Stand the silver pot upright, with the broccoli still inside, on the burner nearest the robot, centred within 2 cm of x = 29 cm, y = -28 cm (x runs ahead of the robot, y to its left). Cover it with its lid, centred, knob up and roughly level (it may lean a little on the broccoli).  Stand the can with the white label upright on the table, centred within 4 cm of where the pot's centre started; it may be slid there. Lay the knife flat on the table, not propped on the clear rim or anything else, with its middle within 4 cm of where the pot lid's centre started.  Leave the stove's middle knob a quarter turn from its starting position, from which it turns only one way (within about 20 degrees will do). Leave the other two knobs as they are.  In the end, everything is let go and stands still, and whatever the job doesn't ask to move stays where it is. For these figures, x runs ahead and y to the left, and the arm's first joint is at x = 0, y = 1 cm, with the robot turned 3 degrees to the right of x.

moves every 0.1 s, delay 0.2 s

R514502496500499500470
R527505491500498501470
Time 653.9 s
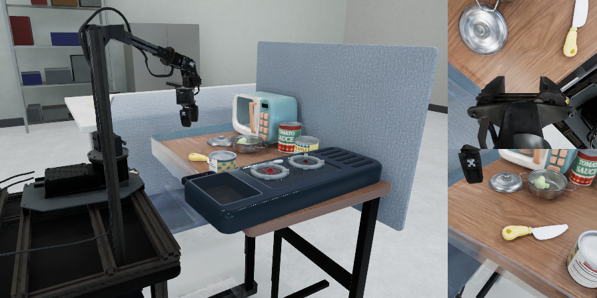C519 R474565495501600496476497403056

R534505489500499501482
R535508486
R535507486499499501500
R534507486
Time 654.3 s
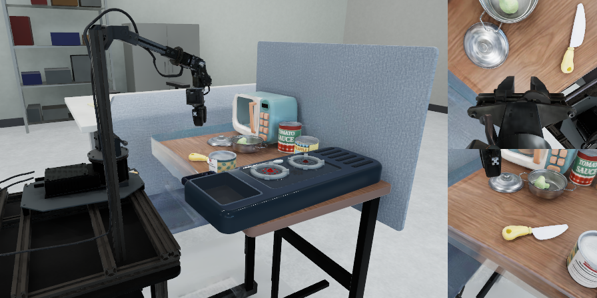C519 R484565492502600497480498402027

R534507486500499501500
R534507486500498502500
R525507489
R523507490500499502500
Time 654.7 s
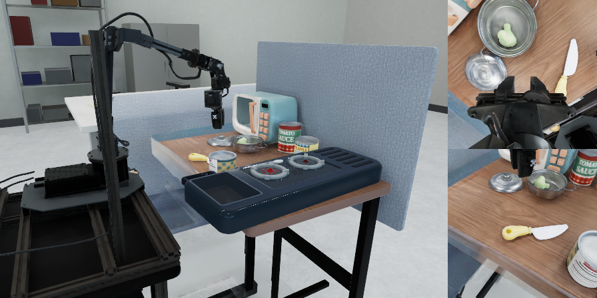C519 R496566488503600498483498401027

R523506491500497502500
R515506493
R512507494500499502500
R513506495500497502500
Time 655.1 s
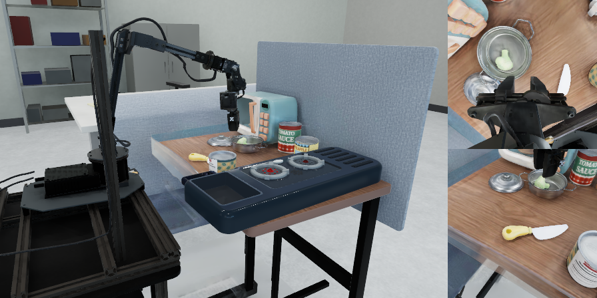C519 R507566484505600498487499401027

R509506496
R507507496500499502500
R508506497501497502500
R506506498
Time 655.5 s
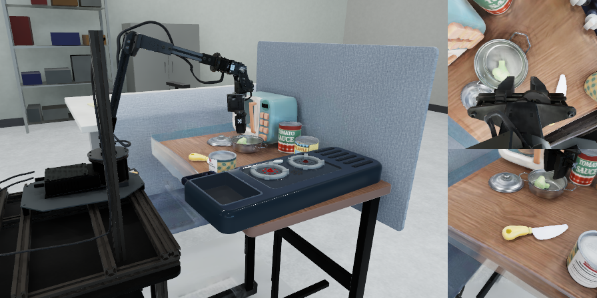C519 R512567482504600498489499401027

R504507498500499503500
R504506498500498502500
R503506498
R503506498501498502500
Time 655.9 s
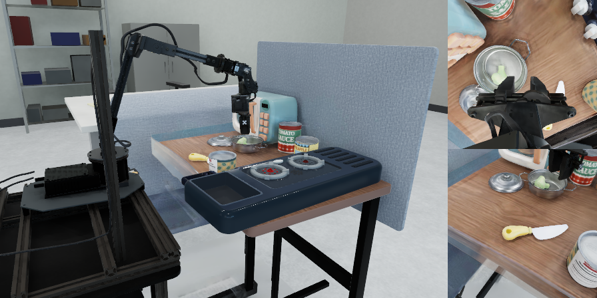C519 R515568481504600499493499400027

R505507499501497502500
R503507499
R502508499500498502500
R503509500501497502500
